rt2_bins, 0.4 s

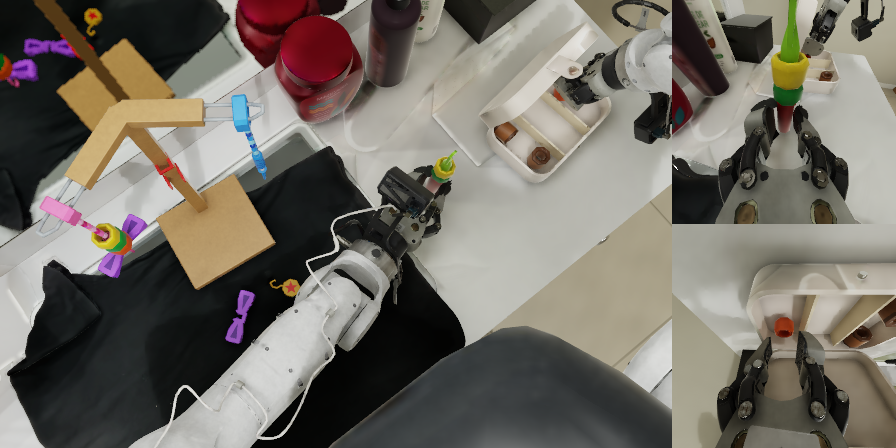R 326 -562 42, 32 5 -95, -14 99 0, 34. L 332 -285 62, 26 -95 -18, -96 -27 3, 21. Camera 211 -7 980, 17 -13 -98, -61 -79 0

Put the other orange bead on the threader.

0 130 128 124 128 127 128 185 128 128 128 128 128 128 255
